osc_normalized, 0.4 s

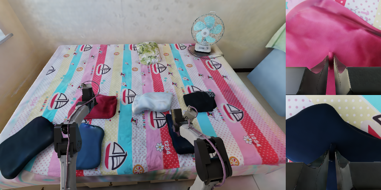R 397 -328 62, 50 -54 -68, -73 -68 0, 11. L 653 302 83, 80 23 -56, 27 -96 -1, 10. Camera -58 -37 894, 68 -4 -73, -7 -100 -1

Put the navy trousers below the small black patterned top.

[0.000, 0.000, 0.000, 0.000, 0.000, 0.000, 1.00, -0.002, 0.008, 0.003, -0.001, -0.007, 0.001, 1.00]
